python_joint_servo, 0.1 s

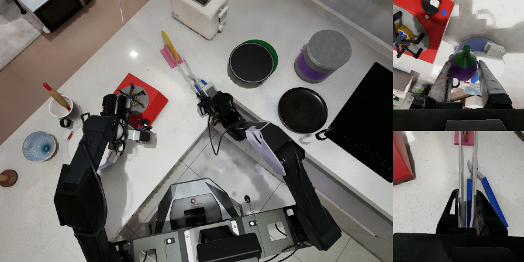R joints 28 142 -83 -39 -6 -1, 551 -59 67, 81 34 -48, 38 -92 -1, 24. L joints -17 123 -113 63 14 90, 416 245 162, 18 16 -97, -95 30 -13, 36. Camera 206 25 933, 23 -4 -97, -17 -98 0
right.servo_j([0.485, 2.484, -1.449, -0.680, -0.105, -0.017])
right.gripper.move(0.024)
left.servo_j([-0.303, 2.151, -1.973, 1.102, 0.248, 1.577])
left.gripper.move(0.036)

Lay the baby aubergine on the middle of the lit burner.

right.gripper.move(0.020)
left.servo_j([-0.287, 2.102, -2.009, 1.059, 0.273, 1.861])
left.gripper.move(0.022)
